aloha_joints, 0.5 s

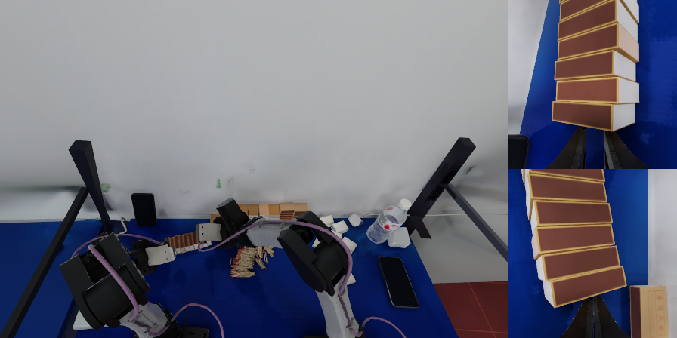R joints 47 119 69 1 -12 -56, 320 163 34, 28 61 -74, 89 14 44, 0. L joints 46 90 29 -12 44 118, 255 327 30, 65 -33 -69, -76 -30 -57, 12. Camera -109 17 865, 67 2 -74, 6 -100 2
[0.803, 1.566, 0.503, -0.214, 0.766, 2.065, 0.13, 0.814, 2.081, 1.198, 0.018, -0.218, -0.971, 0.00]

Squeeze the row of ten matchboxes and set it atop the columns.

[0.801, 1.559, 0.502, -0.206, 0.753, 2.061, 0.13, 0.816, 2.083, 1.191, 0.016, -0.206, -0.956, 0.00]
